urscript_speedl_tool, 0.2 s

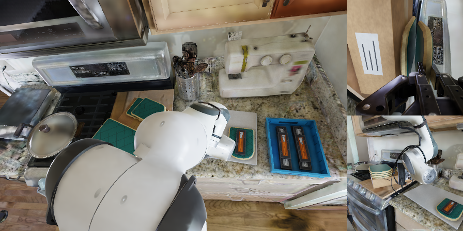R -163 679 439, -79 17 59, -13 -98 11, 14. Camera 847, -13 83 54, 99 15 0

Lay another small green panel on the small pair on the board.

speedl(in_tool([-0.001, 0.089, -0.088, -0.14, -0.12, 0.01]), a=5)
rq_move(254)
